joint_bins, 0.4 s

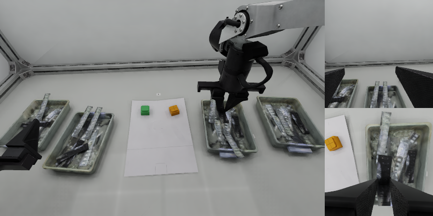R joints 15 111 87 -66 0 22, 352 -199 108, 0 0 -100, -10 -99 0, 21. L joints -2 1 1 1 1 0, 240 284 206, 100 -5 0, -5 -100 1, 88. Camera 35 -21 456, 69 0 -73, -3 -100 -3

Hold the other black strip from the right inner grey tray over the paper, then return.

101 126 108 145 128 101 30 128 128 128 128 128 128 255
